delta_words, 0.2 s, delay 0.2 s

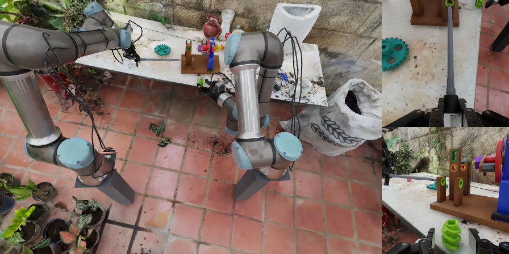R 83 918 807, -56 24 79, 82 4 57, 51. L -281 848 919, 46 89 -2, 4 -4 -100, 23. Camera 944, 2 87 50, 100 -2 0

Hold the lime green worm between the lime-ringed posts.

R left 3 away 4 tipaway 0 close 40 L right 0 tipaway 0 close 23
